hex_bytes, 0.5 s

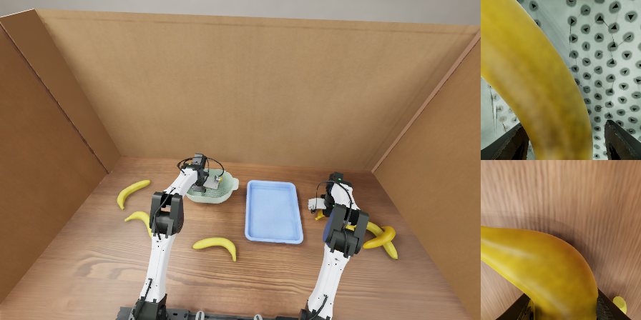R 446 878 484, 19 98 5, 8 -6 99, 35. L -186 874 637, 2 93 36, -12 36 -92, 54. Camera 901, 1 72 69, 100 -2 0

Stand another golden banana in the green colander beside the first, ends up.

8558685367E38A889AFFF8157AC63A82C81782869D
